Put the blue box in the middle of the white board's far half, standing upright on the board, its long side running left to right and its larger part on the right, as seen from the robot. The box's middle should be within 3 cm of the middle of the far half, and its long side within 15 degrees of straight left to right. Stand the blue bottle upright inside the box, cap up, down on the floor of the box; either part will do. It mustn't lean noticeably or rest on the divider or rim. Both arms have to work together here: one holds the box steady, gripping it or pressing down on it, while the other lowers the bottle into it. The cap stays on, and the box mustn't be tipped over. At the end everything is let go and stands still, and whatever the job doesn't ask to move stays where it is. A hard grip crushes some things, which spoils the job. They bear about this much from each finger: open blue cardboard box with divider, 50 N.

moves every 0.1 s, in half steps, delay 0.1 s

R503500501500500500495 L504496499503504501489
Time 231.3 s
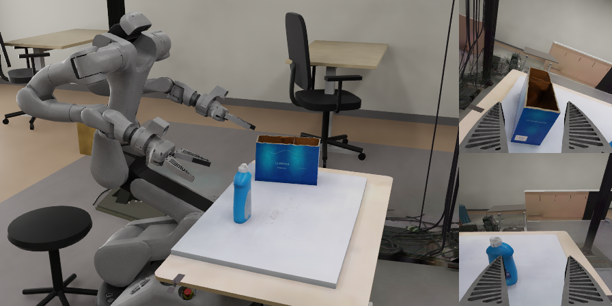C520 R479656632587536467464502407119e335614709 L525658754587537468480469407119e366616796

R503498503500498500495 L508490497504510500488
R506496504500496500490 L517476489509520501481e549548563
R509494507500494500493 L526470484514528503489e580574579
R514490510500492500490e495516476 L532462476518534502484
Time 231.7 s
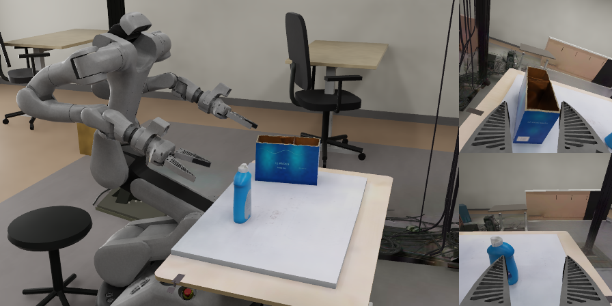C520 R479656632587536468465502406109e335615708 L526657755583541463472473408096e373622802

R517488511500490500494e496520472 L535456474519534499490
R519486512499488498492 L537460474517536500489
R523486515499488498495 L540466477517536500495e678536603
R525488516500486500493 L544478482519534499491e658470634
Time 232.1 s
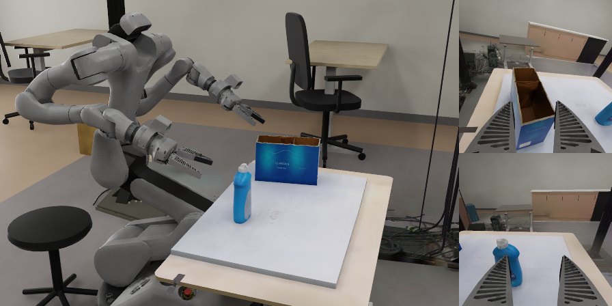C520 R482654634589536474471502404098e335619703 L532651750571548449451482415079e400638815

R528486517500486500495 L546494492523534500494e645434632
R530486519499484498493 L547500495524534502491
R530488519499484498495 L541500489520536503495
R528494519497484499493 L538500486520536503492e607378578
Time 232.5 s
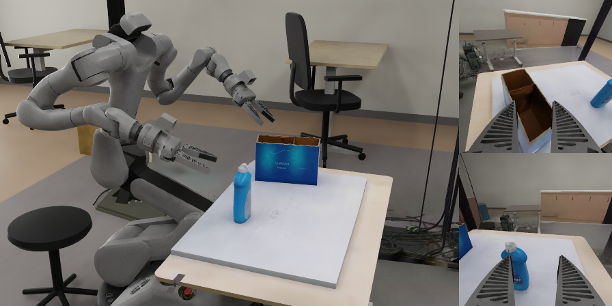C520 R488652638592536484482502402088e338628696 L540650746554558439430492429065e430625838

R528498519498484501495e513536448 L541500489522534501494e598360564
R528500519500484500493e516536445 L536504487522534502490
R530500519500484500495 L536506489520534503494
R530502517500486500493 L541500489520534501492
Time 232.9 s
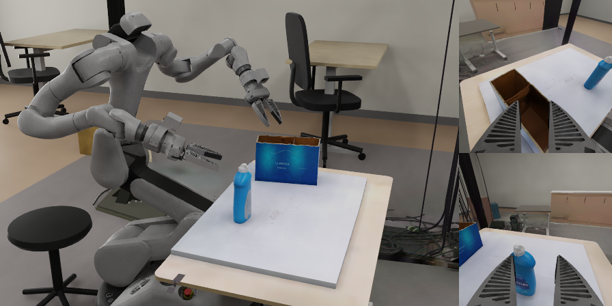C520 R492652641593536493492502400080e341634688 L546651744540566437416498445053e448604846

R530502517499486498495 L543498489520534501495e591374481
R528502517499484498493 L543496489520534501491e589372465
R528502517498484501500 L546494492522534501494
R527502516498486501500 L550490492521534499500
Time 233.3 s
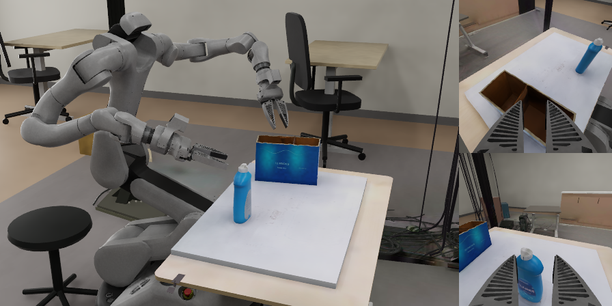C520 R499653646593536504503501400070e346640679 L551657740518577439405498470040e467583842

R527502516500488500500 L567468490519534493500e600508454
R521502511500490500500 L568466483519540493500e608538447
R517500511500490500500e512508464 L564468472518542496500e615536436
R512500508500492500500e505504468 L555466465516540496500e606520435
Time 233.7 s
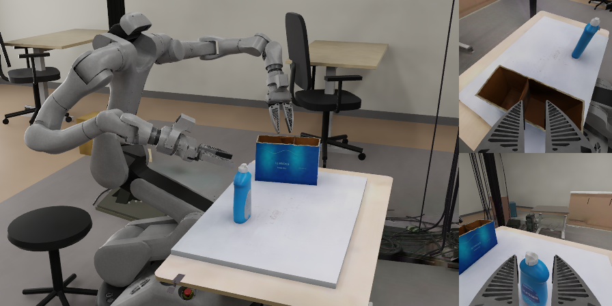C520 R502653648593536510510501401070e350643673 L556659742510583444402500482040e478580837

R509502501 L550462462513536495500e592500438
R506500500 L543460467511528494500e567484450
R506500500500498500500 L536462476504516492500
R505502502 L523482487503512497500
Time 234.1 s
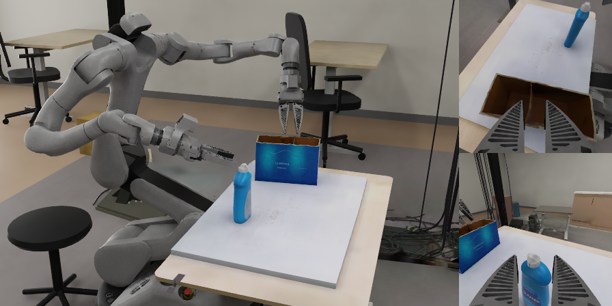C520 R504653649593536512513501401070e351644669 L562658738499588452400500502040e493582827

R504502505 L512498493504510500500
R501502504 L516480492499506496500
R504502505500498500500 L514484491501506497500
R504502505 L509502495504508500500
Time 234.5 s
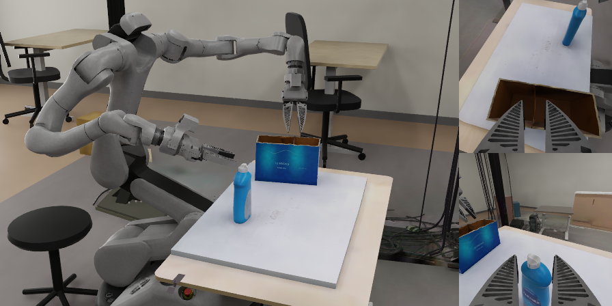C520 R504653649593536513513501401070e352644669 L564658738496589454400500508040e497577824

R504500505 L514490491501508497500
R501500504e500498487 L510486492
Re500498487 L500494496
hold
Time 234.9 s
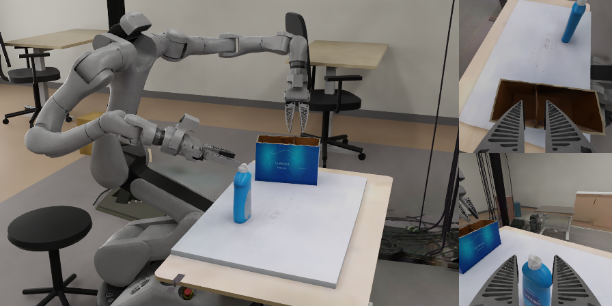C520 R505653650593536513514501401070e352644668 L566658737496589456401501511040e499575822

hold
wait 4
R506504500500498500500 L500510500
R511510502 L498522501
R521514505500496500490 L498542501500500500493
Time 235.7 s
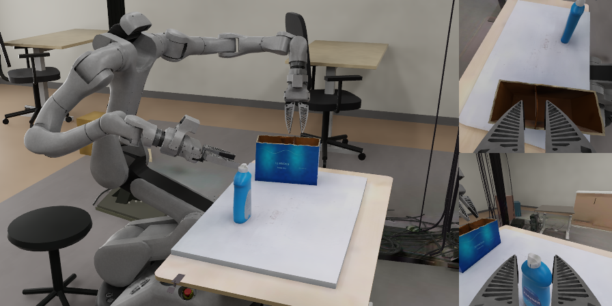C520 R505654649592536514514501401070e352644666 L565658737495589455401501512040e499575822

R525516506499494498490 L496550501500500500493e503500497
R524514502499496498495 L496544501e503496497
R521510505500498500495 L511520500499498498491
R518508504498498501495 L507520502499500498491
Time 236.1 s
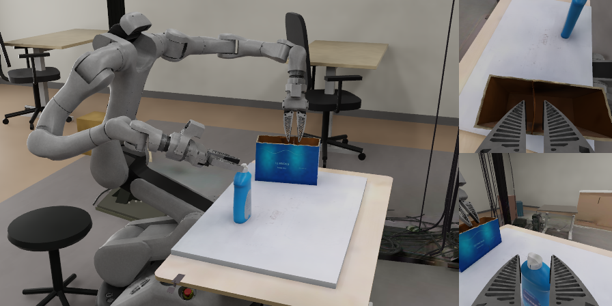C520 R509658651592536516517502401058e354646664 L564667736494589455401500512030e499576821

R515508501 L503524501
R513508500 L501522502
R511508500 L501518502
R508506499 L500514500
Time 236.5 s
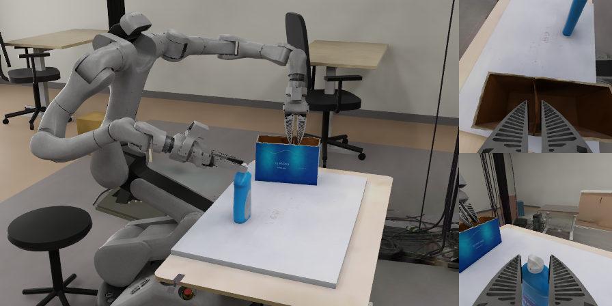C520 R512659651592536517518501402054e357647663 L565671737495589455401501512022e499577821

R506504500 L500512500e505488496
R507502502 L503512501e505488496
R509502501 L515496501
R508500499 L509502501
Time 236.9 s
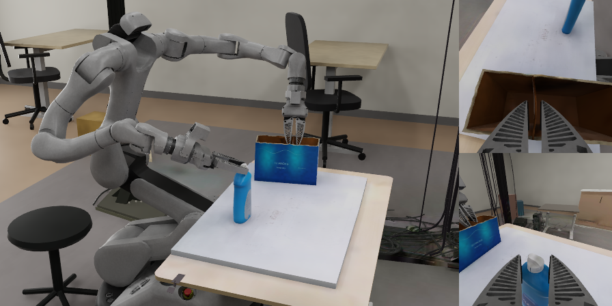C520 R513660651592536517518501402054e357647663 L564674737494589455401500513023e500576821

R506500500499500498460 L504504500500498500484
R504498500499500498460 L503504501500498500484
R502498499500500500464 L503504501502498499495
R502500499500500500467
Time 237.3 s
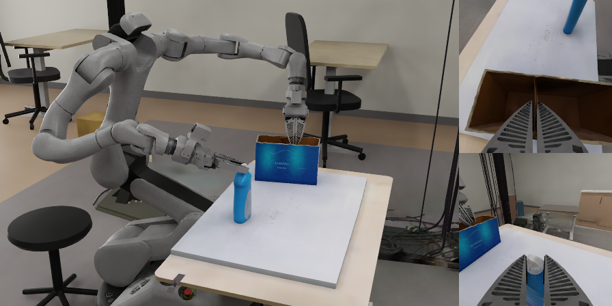C520 R513661651592536517518501402033e358648663 L564674736495589455401500512004e500576821

R500500500500500500467 L501502504
R500498500500500500467 L501504504
L503502501
hold
L501502504
L501502504
L503502503
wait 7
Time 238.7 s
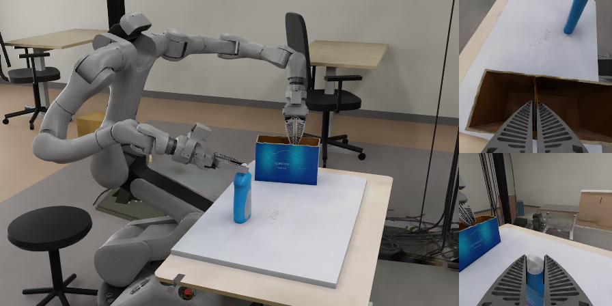C520 R514661651592536517518501402033e359648662 L564674736495589455401500512004e500576821

hold
R504484500 L503496497500496500500
R508468499 L506490493500494500500
R518444498 L512484481500488500500
R526430497 L517478470500482500500
R530426495 L515476467499482498500
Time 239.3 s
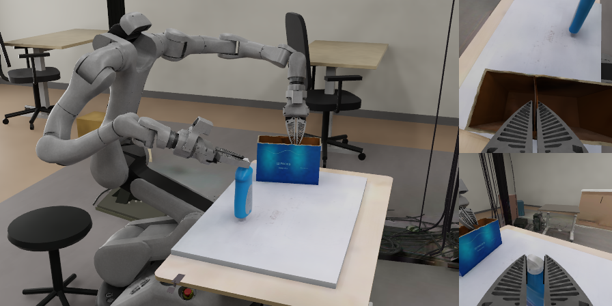C520 R515654652591537517518502402033e364650660 L566673734497589455400500505004e500575820

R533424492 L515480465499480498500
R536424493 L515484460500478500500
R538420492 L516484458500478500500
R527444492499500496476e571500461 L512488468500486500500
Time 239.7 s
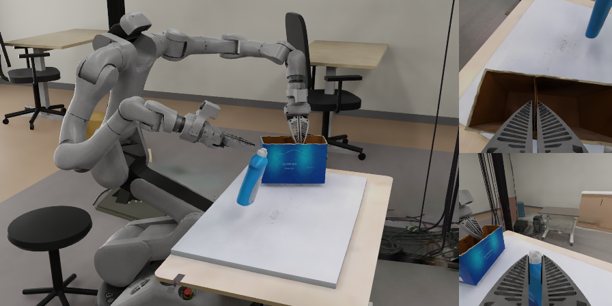C520 R521641651591537518518502402012e381654653 L569670728504589455400500490004e502575818

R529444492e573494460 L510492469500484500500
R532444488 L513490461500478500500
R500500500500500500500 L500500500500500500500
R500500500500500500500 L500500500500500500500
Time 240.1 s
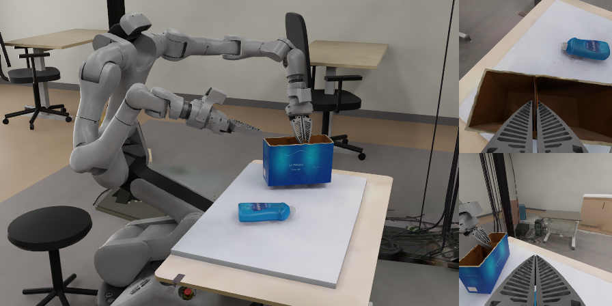C520 R526631652592535519519502402000e395653646 L571668722509589456402500480004e504576815

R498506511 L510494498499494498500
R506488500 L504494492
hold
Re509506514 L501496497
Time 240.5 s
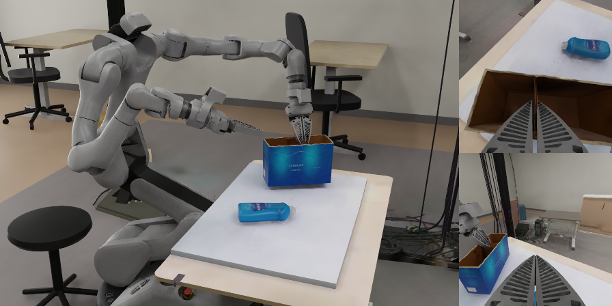C520 R526631653592535519520502402000e395653644 L572668722510589456402501479004e504576815

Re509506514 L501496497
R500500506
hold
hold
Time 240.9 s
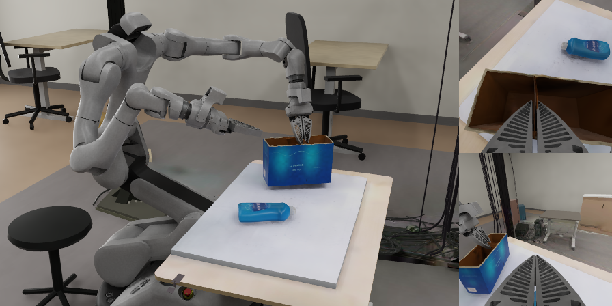C520 R526631653591535519519503402000e396653646 L572668722510589456402501479004e504576815

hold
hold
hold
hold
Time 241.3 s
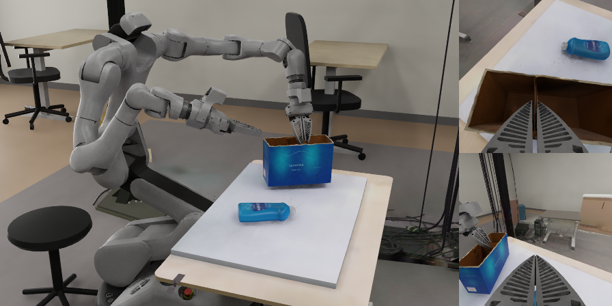C520 R526631653591536519519503402000e396653645 L572668722510589456402501479004e504576815

hold
R502510499500500504518
R504518499498502511518
R509538490496504523532e531452403
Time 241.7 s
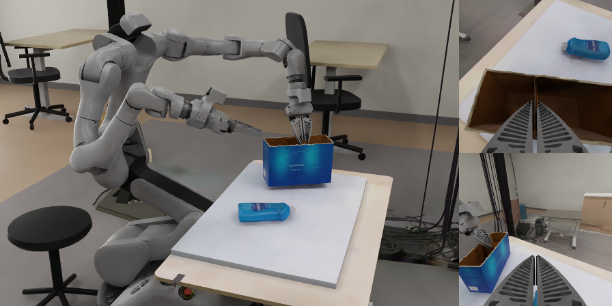C520 R526633655590538520520504402014e398651641 L572668722510589456402501479004e504576815

R513554478493506532521e544430382
R517562470491508540529e561416382
R521562465490510542520e564396378
R523562458489512545529e567378381
